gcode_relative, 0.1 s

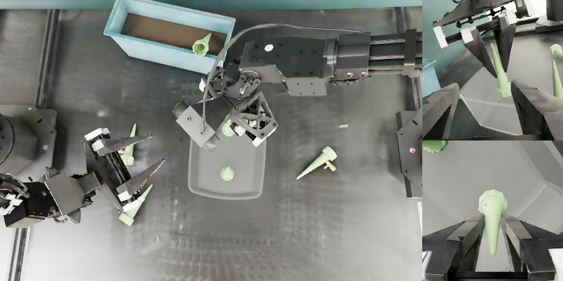R 48 -15 92, -12 14 -98, 73 68 0, 13. L -22 126 144, 45 -89 10, -85 -46 -25, 43. Camera -133 1 686, 23 4 -97, 2 -100 -3

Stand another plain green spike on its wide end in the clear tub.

T1 G91 G1 X0.3 Y-0.3 Z-8.2 A0.0 B0.0 C0.0 S0.0
T2 G91 G1 X0.0 Y0.0 Z0.0 A0.0 B0.0 C0.0 S43.9
